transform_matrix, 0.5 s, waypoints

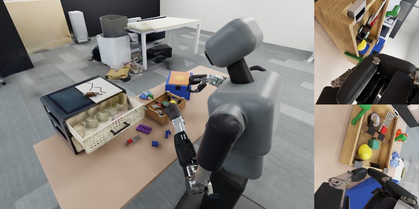R 324 -199 143, 54 40 -74, 74 18 64, 0, tips 24 39 154, 9 47 146, -2 34 79, -16 33 80, -26 24 71. L 323 -48 107, 60 -72 -35, 50 -1 87, 0, tips -24 38 155, -10 47 144, 2 34 81, 17 33 81, 27 23 72. Camera -56 613 679, 49 -64 -59, -80 -61 0
right matrix: -0.386 0.745 0.544 0.324 0.901 0.178 0.396 -0.199 0.198 0.643 -0.740 0.143; gripper: 0.000; thumb: 0.024 0.039 0.154; index: 0.009 0.047 0.146; middle: -0.002 0.034 0.079; ring: -0.016 0.033 0.080; little: -0.026 0.024 0.071
left matrix: 0.628 0.497 0.599 0.323 0.694 -0.010 -0.720 -0.048 -0.352 0.868 -0.351 0.107; gripper: 0.000; thumb: -0.024 0.038 0.155; index: -0.010 0.047 0.144; middle: 0.002 0.034 0.081; ring: 0.017 0.033 0.081; little: 0.027 0.023 0.072

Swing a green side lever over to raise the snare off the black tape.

right matrix: -0.388 0.742 0.546 0.324 0.901 0.181 0.394 -0.200 0.193 0.645 -0.739 0.143; thumb: 0.024 0.038 0.155; index: 0.009 0.046 0.145
left matrix: 0.633 0.497 0.594 0.321 0.689 -0.009 -0.725 -0.073 -0.355 0.868 -0.348 0.115
